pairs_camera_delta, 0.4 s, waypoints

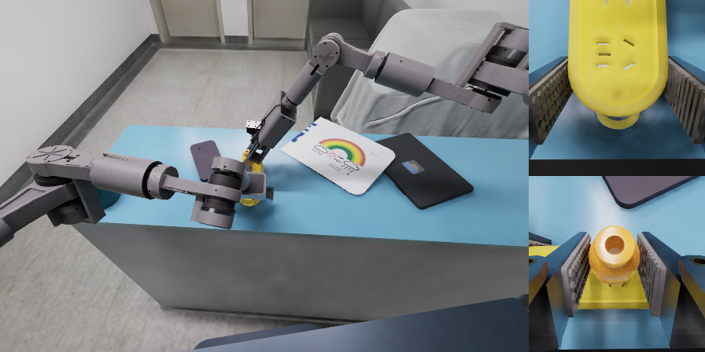R -45 -45 680, -49 56 67, 6 -74 67, 30. L -40 52 671, 3 20 98, 100 5 -4, 58. Base. Head -8 48. Camera 556, -1 -67 -75

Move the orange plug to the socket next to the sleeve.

R: position x=+2 y=+5 z=+8 rotation rx=+0.5 ry=-0.2 rz=-0.3 grip=-30 | L: position x=+0 y=+0 z=+0 grip=-41 | base forward=+0 left=+0 turn_left=+0.0 | head pan=+0.0 tilt=-0.1
